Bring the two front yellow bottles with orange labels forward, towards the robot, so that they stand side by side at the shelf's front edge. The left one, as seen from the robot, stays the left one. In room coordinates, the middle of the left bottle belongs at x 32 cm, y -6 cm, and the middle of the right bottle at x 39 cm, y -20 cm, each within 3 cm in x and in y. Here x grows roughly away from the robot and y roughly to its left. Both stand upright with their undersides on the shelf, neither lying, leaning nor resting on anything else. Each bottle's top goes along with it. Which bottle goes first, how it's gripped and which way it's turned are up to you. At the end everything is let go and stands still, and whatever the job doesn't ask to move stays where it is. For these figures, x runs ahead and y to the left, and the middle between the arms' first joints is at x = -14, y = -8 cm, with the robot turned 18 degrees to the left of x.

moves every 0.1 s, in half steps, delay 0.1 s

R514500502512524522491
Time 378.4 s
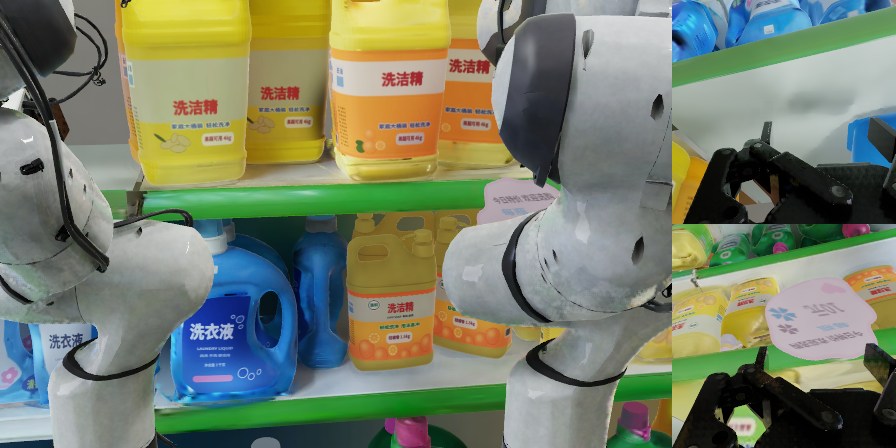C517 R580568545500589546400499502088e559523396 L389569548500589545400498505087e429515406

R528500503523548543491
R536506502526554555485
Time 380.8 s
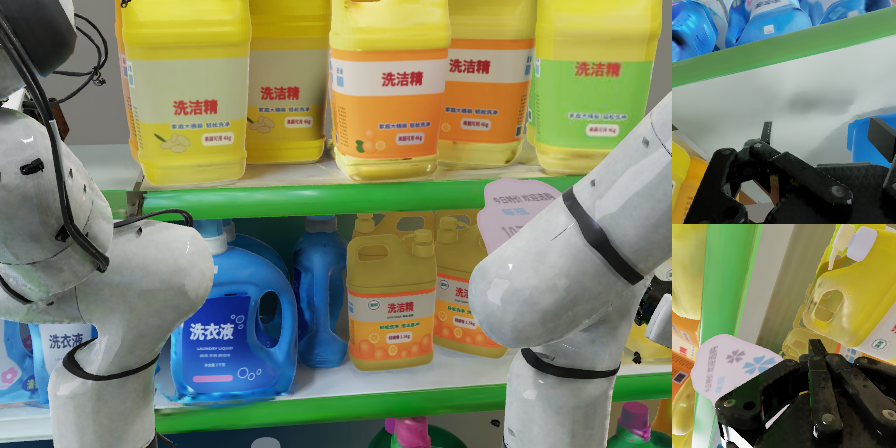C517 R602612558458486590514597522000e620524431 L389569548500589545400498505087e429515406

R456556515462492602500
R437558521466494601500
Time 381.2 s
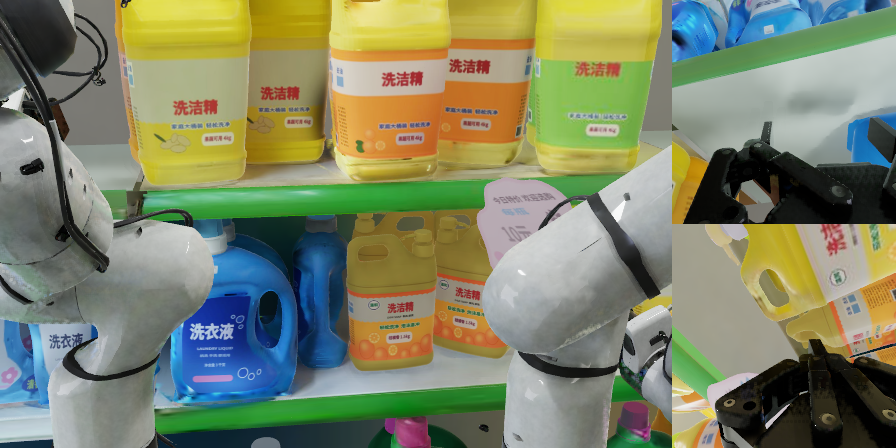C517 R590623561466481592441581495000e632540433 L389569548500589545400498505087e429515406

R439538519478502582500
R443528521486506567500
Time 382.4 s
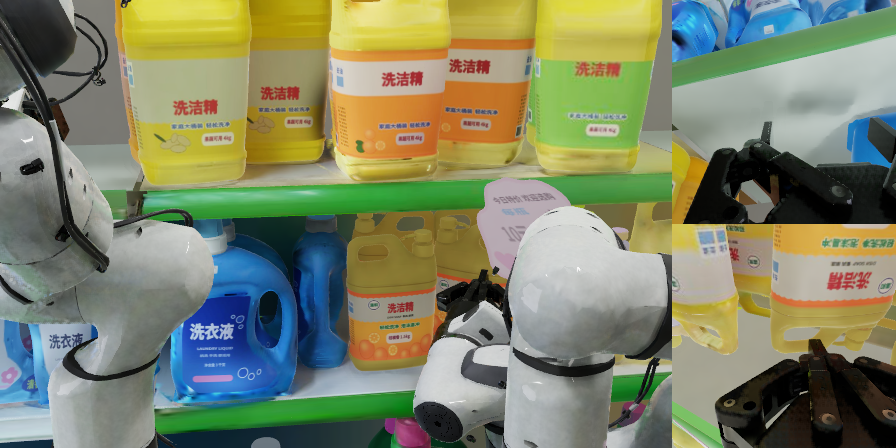C517 R562618578532474591406505534000e639607455 L389569548500589545400498505087e429515406

R503500504e505488527
R508504497e504490498
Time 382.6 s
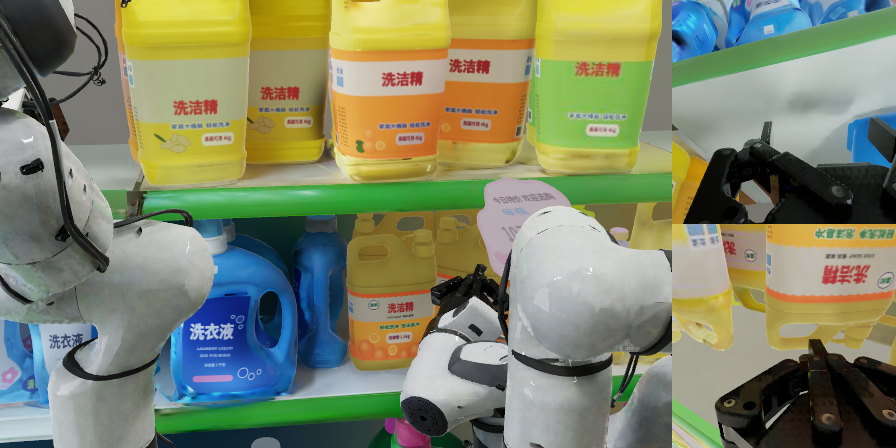C517 R562618579533474591407505536000e640606459 L389569548500589545400498505087e429515406

R504500497
hold
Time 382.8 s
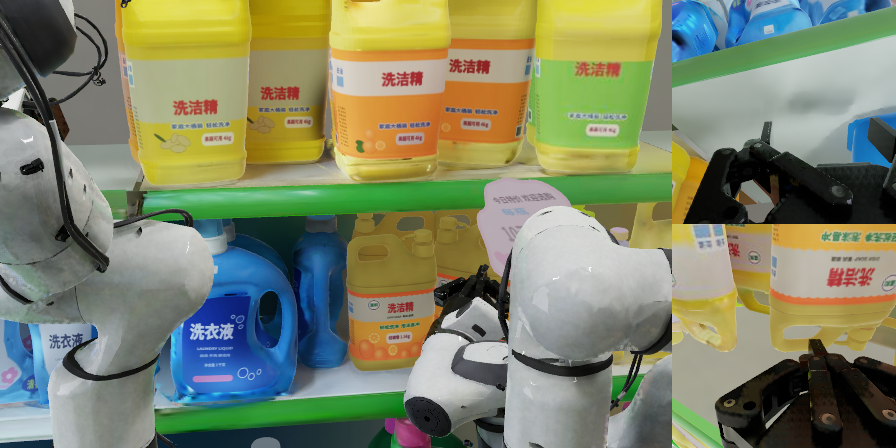C517 R563618578533474591407505535000e640605459 L389569548500589545400498505087e429515406

hold
hold
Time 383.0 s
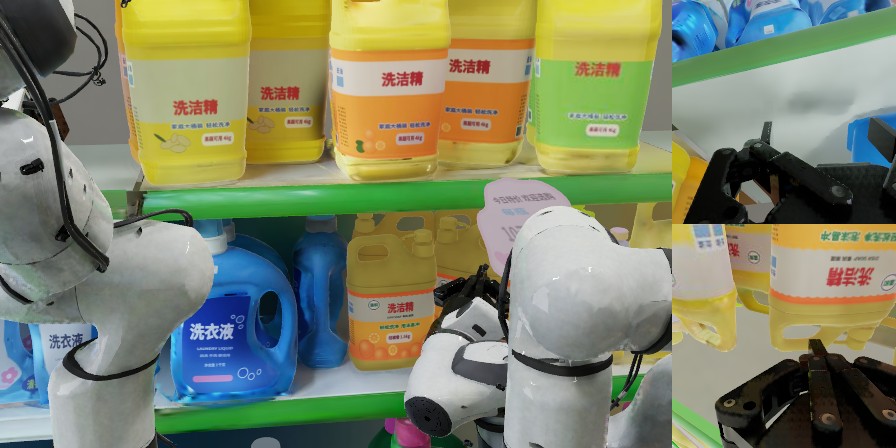C517 R563618578533475591407505535000e640605459 L389569548500589545400498505087e429515406

hold
R506490519506502499500
R514480538510502499500
R516476552512500497500e506474555
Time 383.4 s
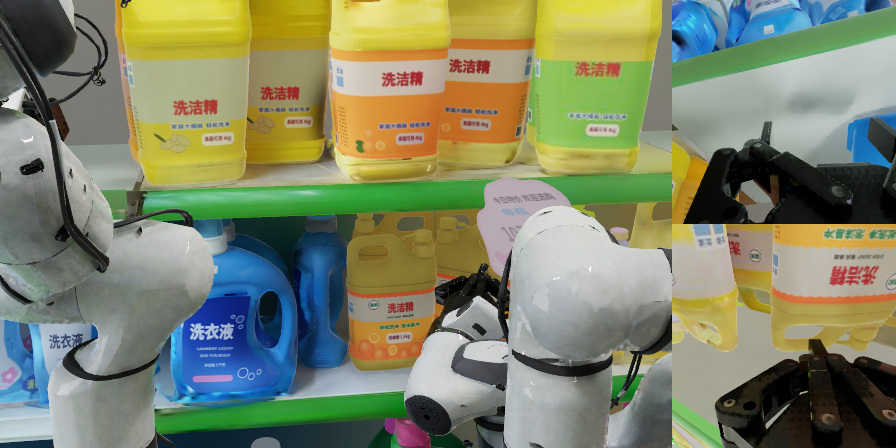C517 R565616581534471589407504537000e640605461 L389569548500589545400498505087e429515406

R514480552508498497500e509456563
R511480542506498497500
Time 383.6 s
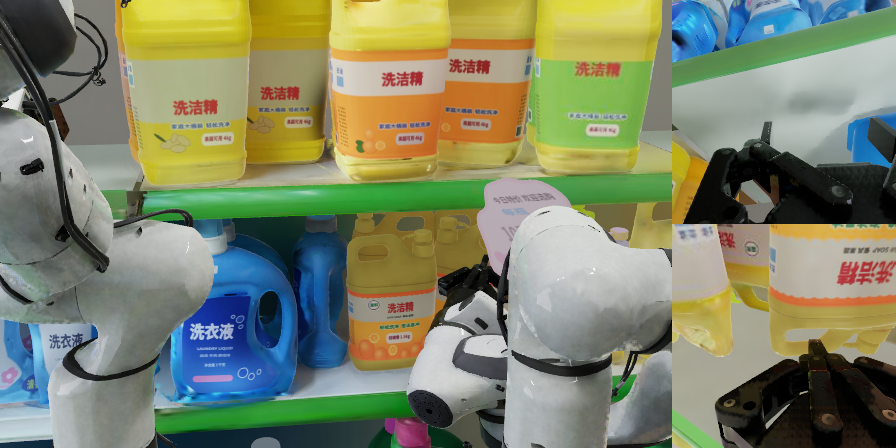C517 R566614586534468589407504537000e641602466 L389569548500589545400498505087e429515406

R510486533
R514496520e505466527
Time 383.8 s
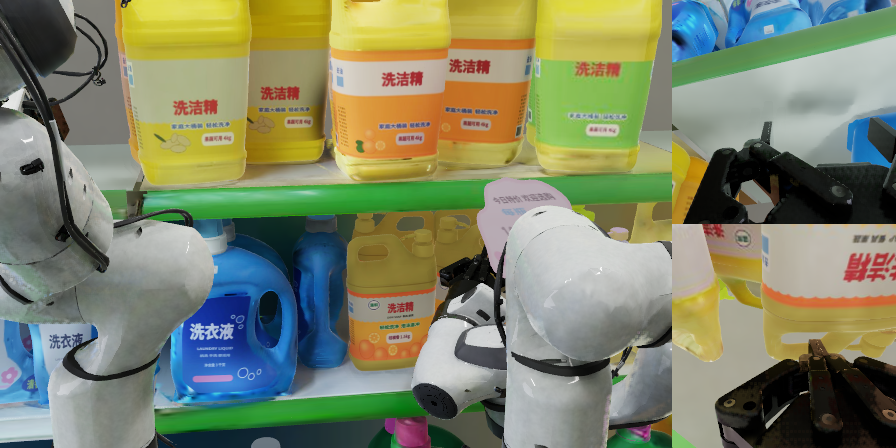C517 R567612590533466588407504536000e641599470 L389569548500589545400498505087e429515406

R510494519e506452535
R506490521
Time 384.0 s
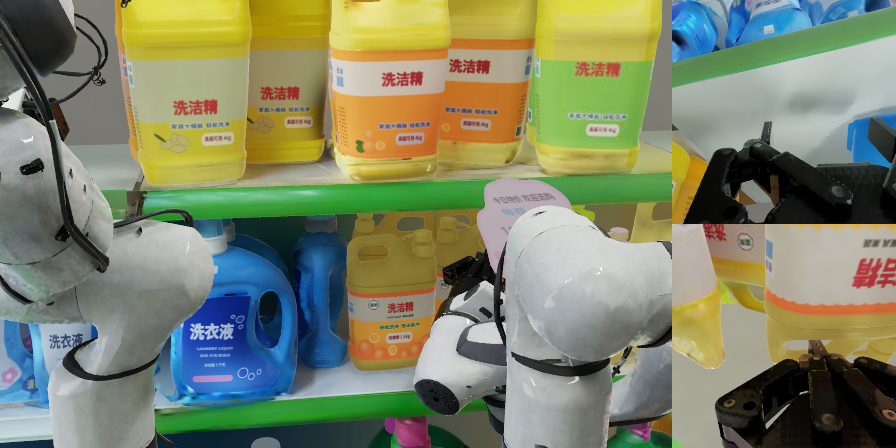C517 R568612592533467588407504537000e642596473 L389569548500589545400498505087e429515406

R504492521
R510500513e499466526
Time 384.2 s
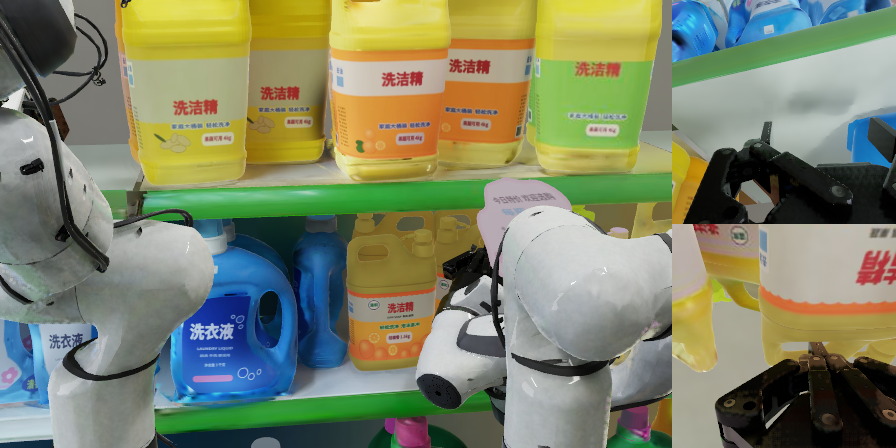C517 R568611594533467588407504536000e642593476 L389569548500589545400498505087e429515406

R509500513e498450534
R501498510500500500518
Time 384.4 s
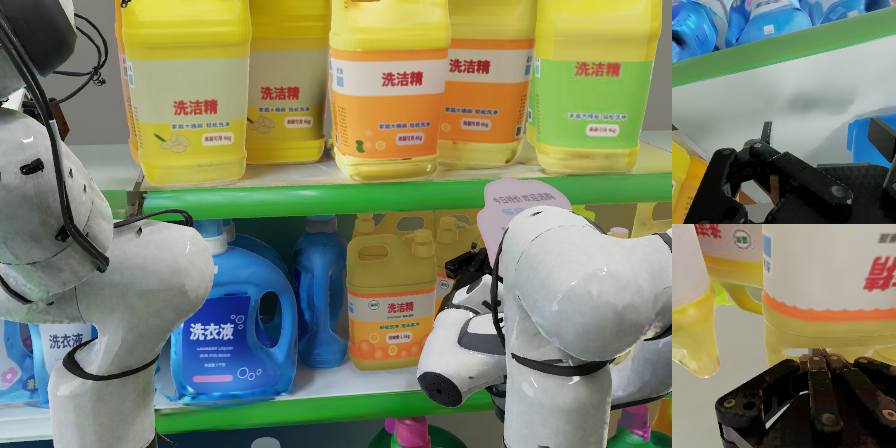C517 R570611595533467588407504537000e642589478 L389569548500589545400498505087e429515406

R497500506500500500518
R500502500500500500515
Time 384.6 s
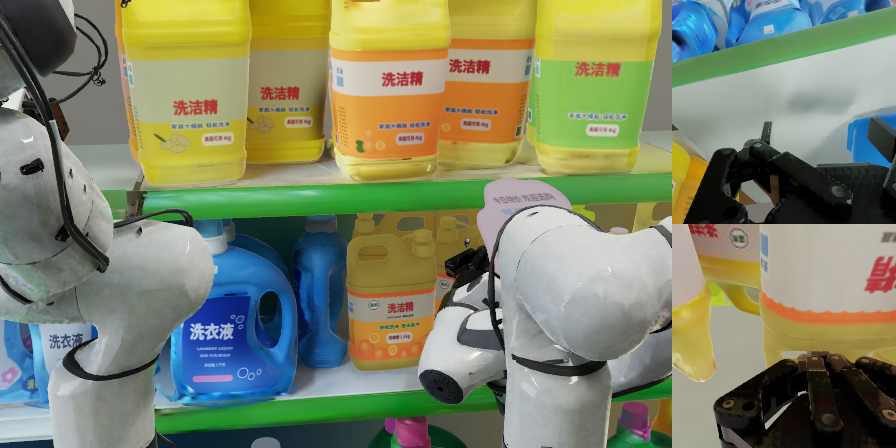C517 R569611596533467588407503536011e641586481 L389569548500589545400498505087e429515406

R506500499500500500506
R506500501
